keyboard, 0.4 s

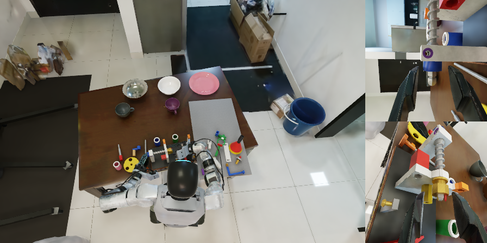R -53 1125 481, -91 41 8, -20 -60 78, 39. L -195 1127 440, 34 12 93, 3 99 -14, 41. Camera 1235, 0 86 51, 100 0 0

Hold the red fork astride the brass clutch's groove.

R> d25 f1 s10 i12 q6 l12 L> a28 f5 s9 k7 q12 l11 z2
